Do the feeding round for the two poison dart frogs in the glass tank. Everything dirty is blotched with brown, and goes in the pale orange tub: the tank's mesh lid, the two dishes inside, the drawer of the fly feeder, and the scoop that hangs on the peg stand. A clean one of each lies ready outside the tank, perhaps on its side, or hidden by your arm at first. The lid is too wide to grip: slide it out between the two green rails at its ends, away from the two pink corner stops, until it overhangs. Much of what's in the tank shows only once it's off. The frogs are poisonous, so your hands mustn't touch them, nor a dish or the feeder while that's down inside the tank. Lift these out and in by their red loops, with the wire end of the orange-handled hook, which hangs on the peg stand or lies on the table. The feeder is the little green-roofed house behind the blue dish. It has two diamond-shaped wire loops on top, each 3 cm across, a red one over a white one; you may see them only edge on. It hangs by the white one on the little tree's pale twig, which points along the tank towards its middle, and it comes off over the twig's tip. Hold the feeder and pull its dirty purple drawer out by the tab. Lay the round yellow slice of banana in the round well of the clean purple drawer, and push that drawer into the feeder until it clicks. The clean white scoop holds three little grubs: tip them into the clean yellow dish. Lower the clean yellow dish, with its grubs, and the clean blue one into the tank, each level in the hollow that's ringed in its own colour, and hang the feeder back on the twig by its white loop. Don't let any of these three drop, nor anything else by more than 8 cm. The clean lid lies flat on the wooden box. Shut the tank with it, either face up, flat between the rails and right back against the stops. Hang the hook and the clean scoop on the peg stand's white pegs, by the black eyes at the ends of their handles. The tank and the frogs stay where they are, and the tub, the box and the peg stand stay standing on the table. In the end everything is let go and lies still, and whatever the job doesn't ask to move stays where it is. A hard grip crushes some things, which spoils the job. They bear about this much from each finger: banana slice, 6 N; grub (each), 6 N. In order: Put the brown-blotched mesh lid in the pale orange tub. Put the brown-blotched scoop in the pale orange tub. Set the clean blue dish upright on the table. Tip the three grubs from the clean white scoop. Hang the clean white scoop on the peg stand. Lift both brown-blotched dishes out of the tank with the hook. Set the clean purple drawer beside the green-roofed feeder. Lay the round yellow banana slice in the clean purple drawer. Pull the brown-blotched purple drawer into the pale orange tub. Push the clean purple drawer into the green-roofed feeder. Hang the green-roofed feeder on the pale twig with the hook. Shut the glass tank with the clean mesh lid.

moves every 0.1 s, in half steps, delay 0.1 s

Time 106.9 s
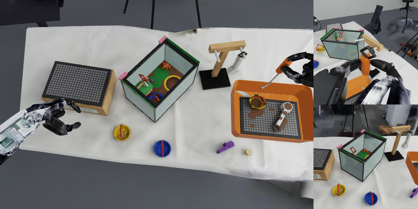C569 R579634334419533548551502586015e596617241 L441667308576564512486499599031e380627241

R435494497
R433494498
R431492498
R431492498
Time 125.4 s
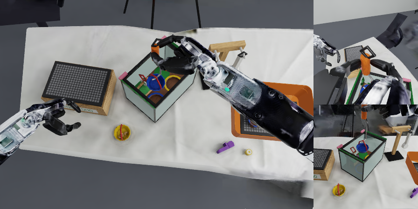C569 R498618332415534540543503590015e580611263 L441667308576564512486499599032e380627241

R500572498
R500546500
R502538500
R500540500
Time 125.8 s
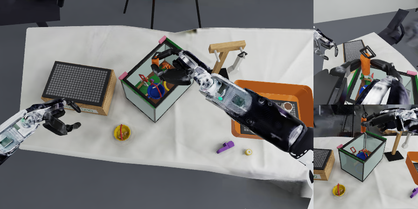C569 R498629332415534539543503590015e580616263 L441667308576564512486499599032e380627241

R500544500
R500534500
R502520500
R502516500
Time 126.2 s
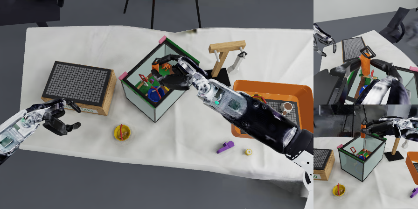C569 R498635332415534539543503590015e579618263 L441667308576564512486499599032e380627241

R500518500
R500520500
R500516500
R502516500
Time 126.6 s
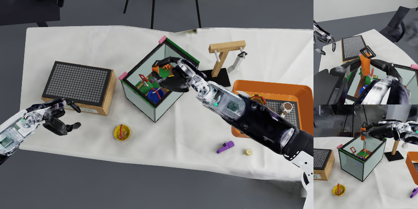C569 R498638332415534539543503590015e579620263 L441667308576564512486499599032e380627241

R502516500
R500516500
R500512500
R500508498
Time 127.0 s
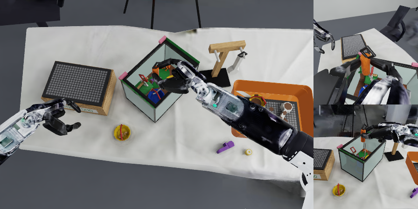C569 R498640332415534539543503590015e579621263 L441667308576564512486499599032e380627241

R502506498
R500504500
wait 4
R502522498500498502490
R504540497500496502490
R504544497
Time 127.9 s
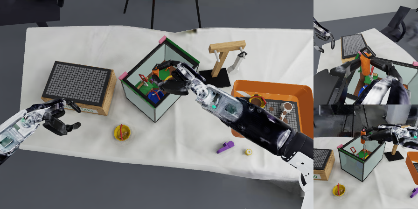C569 R498643332414533539542503591015e579622263 L441667308576564512486499599032e380627241

R502536500
R505532503
R507532507
R514518510
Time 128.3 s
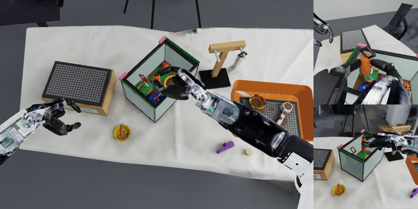C569 R499650332414533538541503591015e578625263 L441667308576564512486499599032e380627241

R518506514
R520500515
R523498517
R514474510
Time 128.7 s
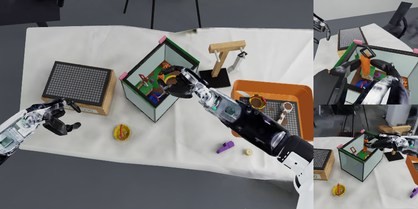C569 R502652334413533537541504591015e578625263 L441667308576564512486499599032e380627241

R507450505
R498414498
R495396495
R491388493
